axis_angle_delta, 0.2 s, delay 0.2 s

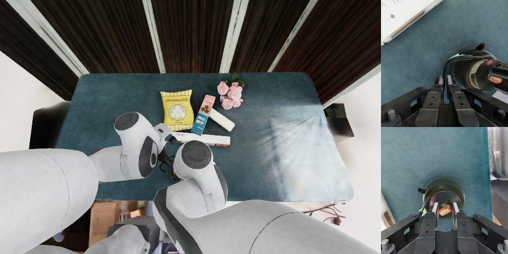R 280 40 93, 2 17 -99, -98 21 2, 21. L 327 114 71, -12 -18 -98, -62 -75 22, 5. Camera 183 -10 775, 40 3 -92, 4 -100 -2

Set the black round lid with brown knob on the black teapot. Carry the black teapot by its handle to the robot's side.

right position: 0.3 0.4 -0.6; rotation: 0.60 -0.80 0.01 1.7; gripper: 0.0
left position: 0.0 0.0 0.0; gripper: 0.0
